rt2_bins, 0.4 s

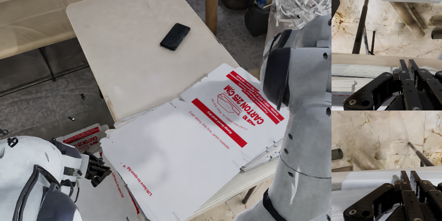R 417 -705 59, 0 2 -100, -100 6 0, 10. L 443 21 44, -4 -55 -84, 100 3 -7, 10. Camera 0 18 1019, 49 -24 -84, -44 -90 0

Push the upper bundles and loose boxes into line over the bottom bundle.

0 128 128 128 128 128 128 225 158 126 126 98 128 128 227
